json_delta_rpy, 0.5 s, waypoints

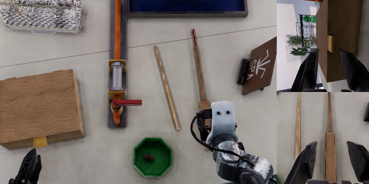R 281 -199 65, 79 -5 -61, -7 -100 0, 47. L 237 213 87, 91 -34 -23, -25 0 -97, 33. Camera 72 8 930, 32 -5 -95, -16 -99 0

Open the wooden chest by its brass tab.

{"right": {"position": {"x": 0.0, "y": 0.1, "z": 0.0}, "grip": 0.58}, "left": {"position": {"x": 28.7, "y": -10.5, "z": -3.3}, "rotation": {"roll": 0.3, "pitch": -0.2, "yaw": 0.1}}}
